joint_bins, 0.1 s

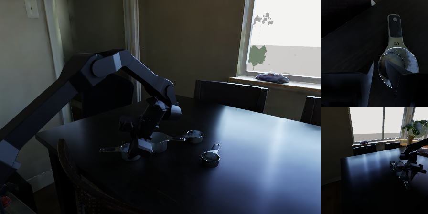R joints -1 147 112 -75 -21 -145, 397 56 31, -32 37 -87, 66 75 7, 24. Camera -13 -424 405, 72 62 -32, 65 -76 0

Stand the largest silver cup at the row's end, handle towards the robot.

128 126 128 126 128 128 70
